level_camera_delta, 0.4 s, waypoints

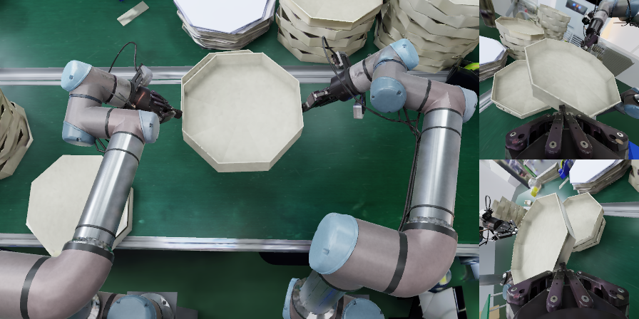R 167 1005 568, -69 73 -5, 65 65 39, 0. L -203 1006 551, 68 73 5, 39 -30 -87, 0. Camera 1334, -2 93 38, 100 2 0

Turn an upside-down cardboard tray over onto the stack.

R490520530501498500501 L495515530502501500501
